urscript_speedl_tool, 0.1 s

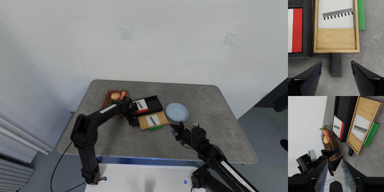R 185 639 334, -51 41 76, 23 91 -34, 22. L -39 767 458, 47 87 14, 28 0 -96, 50. Camera 851, 2 74 67, 100 -3 0

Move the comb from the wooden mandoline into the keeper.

speedl(in_tool([0.000, 0.000, 0.000, 0.00, 0.00, 0.00]), a=5) # right
rq_move(192) # right
speedl(in_tool([-0.029, -0.004, 0.124, 0.00, 0.00, 0.00]), a=5) # left
rq_move(109) # left
